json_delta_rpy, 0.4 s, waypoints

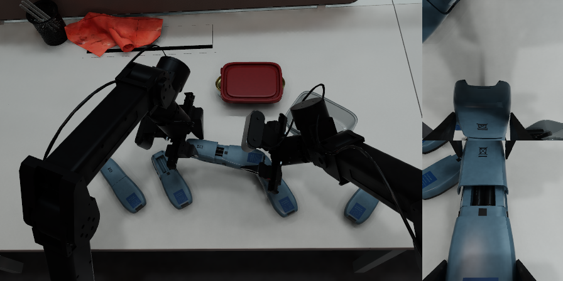R 362 2 80, 12 79 -60, 99 -16 0, 51. L 379 112 98, -6 -34 -94, 99 -17 0, 41. Camera 13 8 882, 43 9 -90, 5 -100 -8

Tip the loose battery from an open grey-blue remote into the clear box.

{"right": {"position": {"x": -0.2, "y": -0.2, "z": 0.1}, "rotation": {"roll": 0.3, "pitch": -0.1, "yaw": 0.0}, "grip": 0.11}, "left": {"position": {"x": 7.3, "y": 41.8, "z": 23.6}, "rotation": {"roll": 0.0, "pitch": 0.0, "yaw": 0.2}, "grip": 0.00}}
